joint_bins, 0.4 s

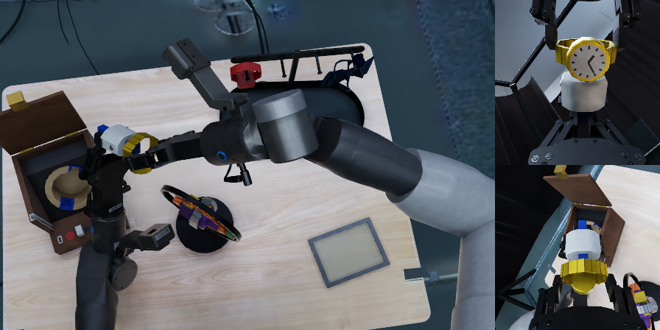R joints 62 24 -57 -105 141 43 -59, 404 107 329, 21 71 -67, 49 -67 -56, 56. L joints 3 10 12 -77 68 -34 61, 454 175 292, 64 -18 74, 47 -67 -57, 13. Camera 120 -1 1121, 30 -4 -95, -13 -99 0

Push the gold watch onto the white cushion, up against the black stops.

128 115 125 146 115 131 136 53 128 128 128 128 128 128 128 0
